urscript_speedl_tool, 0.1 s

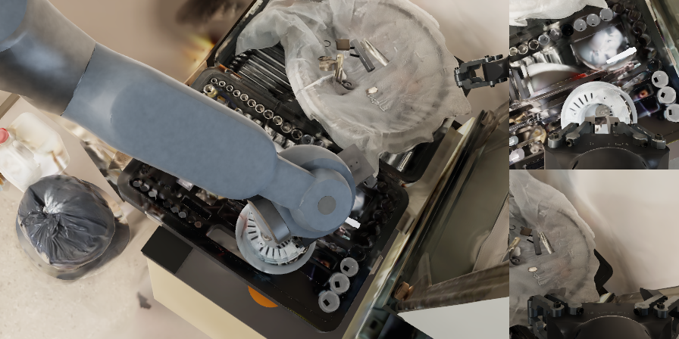R 456 639 417, 24 84 49, 92 -36 17, 103. L 172 804 204, 13 98 12, 57 3 -82, 18. Camera 870, 14 93 34, 99 -15 0

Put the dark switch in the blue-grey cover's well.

speedl(in_tool([0.000, 0.000, 0.000, 0.00, 0.00, 0.00]), a=5) # right
rq_move(0) # right
speedl(in_tool([-0.016, 0.000, 0.027, 0.00, 0.00, 0.00]), a=5) # left
rq_move(244) # left
